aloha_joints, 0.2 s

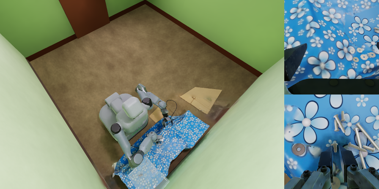R joints -155 -83 90 108 131 -17 50, 336 128 5, 23 25 -94, 74 -67 0, 12. L joints 121 -72 -71 -135 -26 29 34, 295 320 108, 77 -26 -59, -29 -96 4, 101. Camera 440 -253 1860, -36 31 -88, 66 76 0
[2.117, -1.249, -1.235, -2.350, -0.451, 0.511, 0.585, 1.00, -2.709, -1.442, 1.562, 1.878, 2.280, -0.299, 0.880, 0.12]

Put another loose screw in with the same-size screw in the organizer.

[2.117, -1.249, -1.235, -2.350, -0.451, 0.511, 0.585, 1.00, -2.727, -1.438, 1.569, 1.869, 2.276, -0.304, 0.884, 0.01]
